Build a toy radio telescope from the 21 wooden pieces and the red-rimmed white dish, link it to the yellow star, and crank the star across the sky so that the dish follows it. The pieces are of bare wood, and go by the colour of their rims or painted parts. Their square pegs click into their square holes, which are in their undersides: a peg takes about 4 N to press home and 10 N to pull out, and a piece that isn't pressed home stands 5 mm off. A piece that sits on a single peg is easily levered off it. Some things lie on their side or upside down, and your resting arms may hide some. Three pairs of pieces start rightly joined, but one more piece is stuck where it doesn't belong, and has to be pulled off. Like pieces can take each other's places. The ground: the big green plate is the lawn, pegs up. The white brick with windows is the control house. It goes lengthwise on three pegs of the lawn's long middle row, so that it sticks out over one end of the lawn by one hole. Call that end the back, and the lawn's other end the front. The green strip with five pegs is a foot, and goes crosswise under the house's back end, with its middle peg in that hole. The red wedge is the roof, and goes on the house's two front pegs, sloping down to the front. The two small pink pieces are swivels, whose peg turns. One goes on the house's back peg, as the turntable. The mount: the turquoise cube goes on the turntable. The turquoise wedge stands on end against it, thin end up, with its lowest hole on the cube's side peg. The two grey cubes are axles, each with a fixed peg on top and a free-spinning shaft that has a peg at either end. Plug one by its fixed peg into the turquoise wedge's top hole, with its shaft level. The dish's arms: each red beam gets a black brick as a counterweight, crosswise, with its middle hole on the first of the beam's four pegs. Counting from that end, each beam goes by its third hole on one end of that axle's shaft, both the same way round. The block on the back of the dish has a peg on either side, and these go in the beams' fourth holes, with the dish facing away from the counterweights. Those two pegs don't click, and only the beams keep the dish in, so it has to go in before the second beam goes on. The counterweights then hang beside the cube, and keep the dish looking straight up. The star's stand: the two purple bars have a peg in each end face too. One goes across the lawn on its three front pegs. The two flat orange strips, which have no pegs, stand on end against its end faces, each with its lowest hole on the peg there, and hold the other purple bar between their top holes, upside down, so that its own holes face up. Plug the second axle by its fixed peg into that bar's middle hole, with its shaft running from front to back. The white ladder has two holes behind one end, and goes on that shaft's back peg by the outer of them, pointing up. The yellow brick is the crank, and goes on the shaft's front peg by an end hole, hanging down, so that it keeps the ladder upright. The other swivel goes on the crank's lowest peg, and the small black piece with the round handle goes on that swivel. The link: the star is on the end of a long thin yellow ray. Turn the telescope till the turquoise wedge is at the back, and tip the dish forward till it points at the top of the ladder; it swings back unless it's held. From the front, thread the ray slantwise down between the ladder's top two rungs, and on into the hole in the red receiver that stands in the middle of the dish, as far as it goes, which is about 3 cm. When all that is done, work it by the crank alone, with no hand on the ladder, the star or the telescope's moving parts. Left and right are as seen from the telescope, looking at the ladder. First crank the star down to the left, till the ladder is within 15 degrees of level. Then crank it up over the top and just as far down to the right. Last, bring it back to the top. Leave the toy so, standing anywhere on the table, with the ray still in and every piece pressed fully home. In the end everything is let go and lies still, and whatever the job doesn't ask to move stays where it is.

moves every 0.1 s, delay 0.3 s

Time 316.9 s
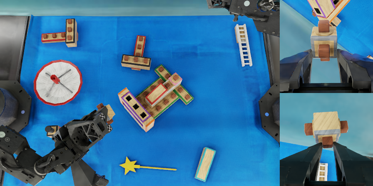C572 R563639373530562572589454504013 L472650287542562566424564488031

R499502497490503492490 L520468514506493485490
R499503495486502491490 L522462516507492482490
R498502497490501493490 L517469512505494485490
R498502496489501494490 L516466514506494484490
R496502494486501493490 L518461515507493481490
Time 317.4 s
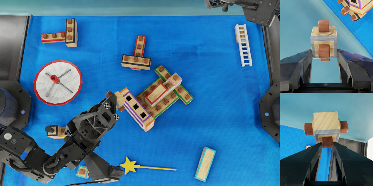C572 R563640370542570558581443511013 L480641292546547575439578488031

R495502491482501492490 L519454517508492478490
R495503489481500491490 L518452518508492477490
R494502488481499492490 L516451516508493477490
R493501488481498493490 L515451516508493477490
R493502488481498495490 L513451515508493476490
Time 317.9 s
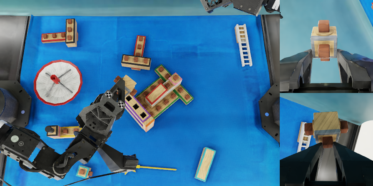C572 R563640364552577538573437528013 L487627299548526584463593493031

R492502488480497495490 L511451514508493476490
R491504488480496496490 L508456511507495479490
R490507488480496497490 L505461510506496482490
R488512489481495499490 L502472506504497488490
R487517490481494500490 L500480505502498492490
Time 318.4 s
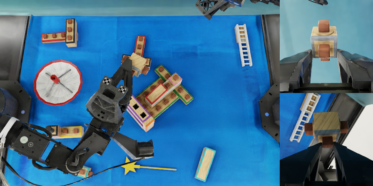C572 R560641358557580518565443549013 L492613303546505589488599501031

R486526490480493501490 L500485504501498494490
R485533490480493502490 L500486503500499494490
R485538490482494503490 L500486503500499494490
R486540490484495503490 L499486503500499495490
R490535491487496502490 L499489503500499496490
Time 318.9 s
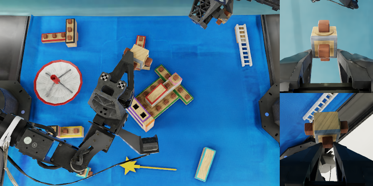C572 R555649352557582498559462571013 L493610304544499590495600504031

R493536490487497503490 L499492502
R493539489487497503490 L499494501
R494539489488497503490 L499496501
R496534491491498503490 L499498500
R497530492493499502490 L498498501
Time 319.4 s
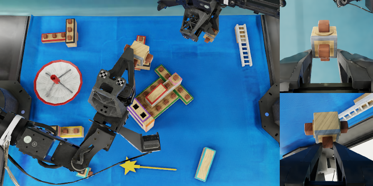C572 R550666347553583483554483582013 L493607304544497590499600504031

R499525494495500501490 L499498500
R499521496496500501490
R500516497497500501490
R500514498
R501513499
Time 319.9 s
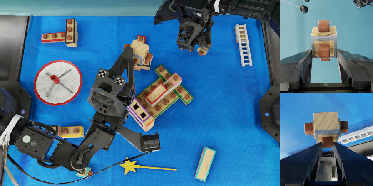C572 R548676345551583477553491584013 L493607304544497590499600504031

R501513499
R502512499
R501512499
R501511499
R502508499
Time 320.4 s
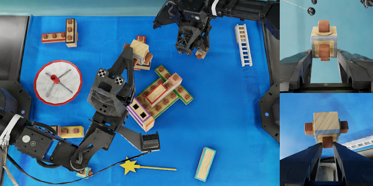C572 R548680344550583476553492584013 L493607304543497590499600504031

R502506499
R502504499
R501504499
R501504499
R501504499
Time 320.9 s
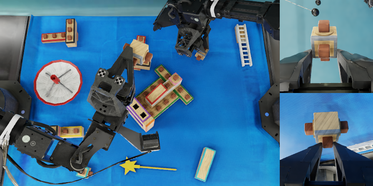C572 R548682344550583476553492585013 L493606304543497590499600504031

R501503500
hold
hold
hold
hold
hold
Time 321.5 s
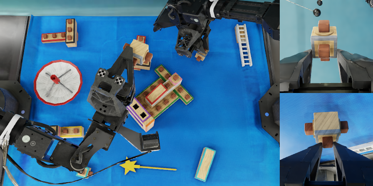C572 R548683344550583476553493584013 L493606304543497590499600504031

R501503500
R501506500499500500490
R501506500
R501506500
R501507501
R500507500
R500505500
R500503500
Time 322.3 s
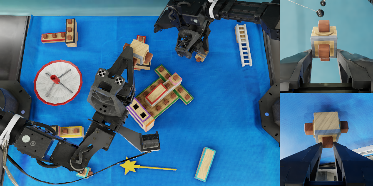C572 R549685344550583475554493584013 L493606304543497590499600504031

R500503500
R500502499
R500502499
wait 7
R501501500
R500500500
R500500500500500500514
R500500500500500500513
R500500500500500500510
hold
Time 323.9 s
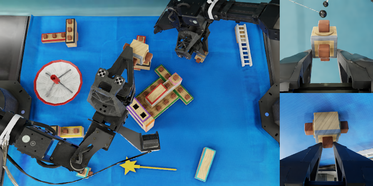C572 R549686344550583475554493584014 L493606304543497590499600504031

hold
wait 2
R498497501
R497495502
R495492503
R491489505
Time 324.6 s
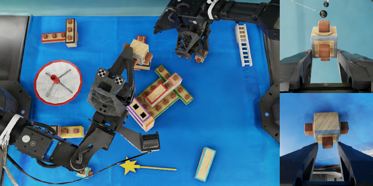C572 R549686344550582474554493584024 L493606304543497590499600504031

R489485506
R488483507
R486480507
R484478507
R482481496495502506500
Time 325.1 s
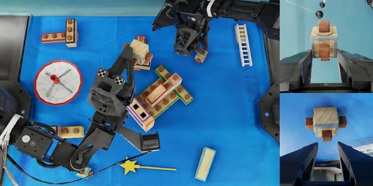C572 R547682345551582474554493584024 L493606304543497590499600504031

R481486484490505511500
R480486478487506515500
R479483477487507517500
R479479477487508518527
R479477476487508518527
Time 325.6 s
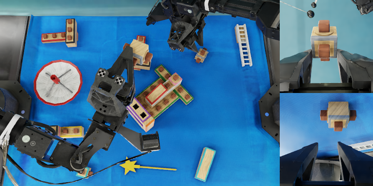C572 R539676341540583461558510581024 L493606304543497590499600504031

R479474477487507518515
R478473478488507518500
R478470480488507518500
R478468481488507518500
R477466482487508519500
